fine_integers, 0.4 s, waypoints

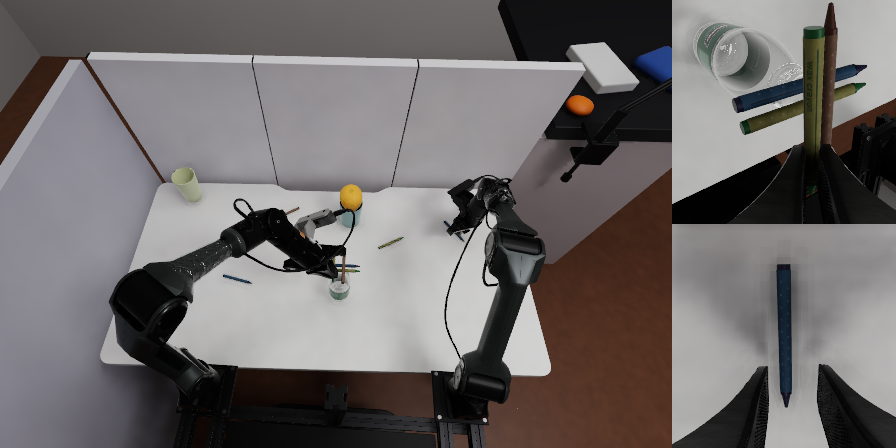R 465 -380 37, 7 5 -100, 58 -81 0, 25. L 230 13 213, -10 -57 -81, -2 -82 58, 7. Camera -115 -3 1005, 52 1 -86, 3 -100 1
46534,-38047,3733,-29666,-9567,-1299,2521,23039,1303,21263,25234,-674,-1224,673

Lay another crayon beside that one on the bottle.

45725,-38217,2863,-29610,-9523,-1223,2602,23098,1253,20849,25302,-708,-1534,0
